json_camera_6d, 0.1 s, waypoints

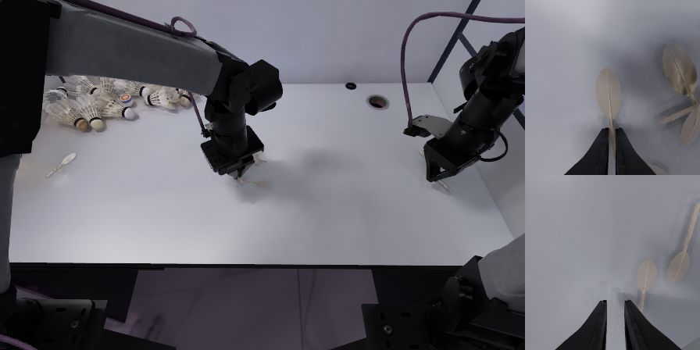R 340 -1 558, 0 60 80, 86 -40 31, 13. L -54 -3 589, 2 57 82, 87 -41 27, 5. Camera 495, -1 -57 -82
{"right": {"position": [0.340, -0.001, 0.558], "rotation": [-0.511, -0.686, 0.517, 0.859, -0.405, 0.312], "gripper": 0.013}, "left": {"position": [-0.054, -0.003, 0.589], "rotation": [-0.487, -0.712, 0.507, 0.874, -0.406, 0.268], "gripper": 0.005}}

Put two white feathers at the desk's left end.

{"right": {"position": [0.328, -0.017, 0.552], "rotation": [-0.502, -0.704, 0.502, 0.865, -0.414, 0.285], "gripper": 0.014}, "left": {"position": [-0.060, 0.000, 0.591], "rotation": [-0.491, -0.710, 0.504, 0.871, -0.403, 0.281], "gripper": 0.000}}
